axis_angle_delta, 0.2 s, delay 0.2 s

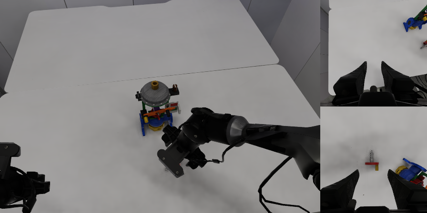R 300 -42 68, 17 12 -98, 75 63 21, 73. L 220 319 176, 50 -5 -87, -11 -99 0, 36. Camera 14 44 688, 60 -6 -80, -10 -99 0

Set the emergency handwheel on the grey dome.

right position: -0.8 0.2 -1.4; rotation: -0.35 0.91 0.22 2.4; gripper: 7.4
left position: 0.0 0.0 0.0; rotation: 0.28 -0.22 -0.94 0.1; gripper: 3.6
